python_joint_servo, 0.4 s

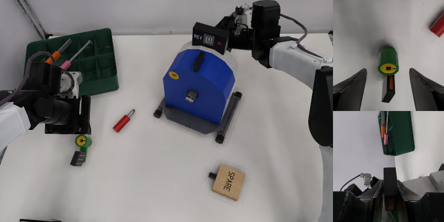R joints 12 134 101 8 -52 70, 528 -33 171, 39 89 -26, -10 -24 -97, 19. L joints -2 81 52 -37 -1 -1, 290 301 90, 41 0 -91, 0 -100 0, 60. Camera -3 6 703, 50 7 -86, 4 -100 -5
right.servo_j([0.216, 2.333, 1.764, 0.131, -0.900, 1.228])
right.gripper.move(0.019)
left.servo_j([-0.027, 1.421, 0.905, -0.642, -0.023, -0.022])
left.gripper.move(0.060)

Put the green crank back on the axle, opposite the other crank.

left.servo_j([-0.030, 1.500, 0.866, -0.608, -0.019, 0.017])
